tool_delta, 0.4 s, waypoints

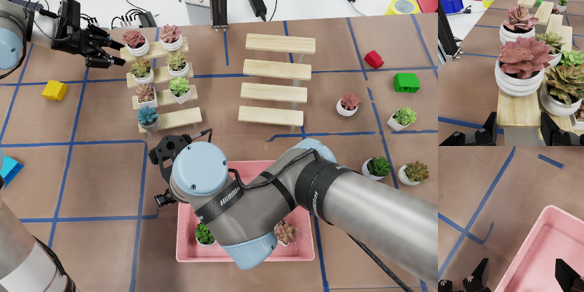R -119 673 181, -25 96 15, 84 14 52, 76. L -309 625 574, 75 64 14, 19 0 -98, 51. Camera 802, -4 91 41, 100 4 0

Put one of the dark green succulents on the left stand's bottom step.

R394502491509499483501 L501500500501500500460
